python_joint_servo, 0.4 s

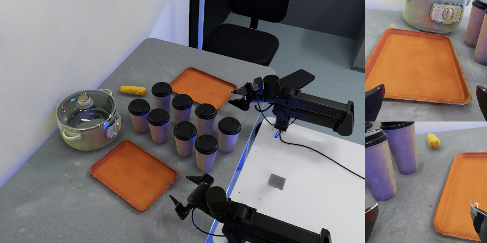R joints 2 -1 1 -13 -10 8, 232 -267 114, 95 21 -23, 17 -97 -19, 88. L joints 2 3 0 -10 17 -5, 233 255 114, 93 -29 -23, -26 -95 15, 88. Camera -51 839 1111, 30 -63 -72, -90 -43 0
right.servo_j([0.041, -0.018, 0.016, -0.232, -0.179, 0.143])
right.gripper.move(0.088)
left.servo_j([0.038, 0.050, 0.005, -0.170, 0.292, -0.085])
left.gripper.move(0.088)

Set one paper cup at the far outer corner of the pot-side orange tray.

left.servo_j([-0.086, 0.033, 0.024, -0.229, 0.330, -0.022])
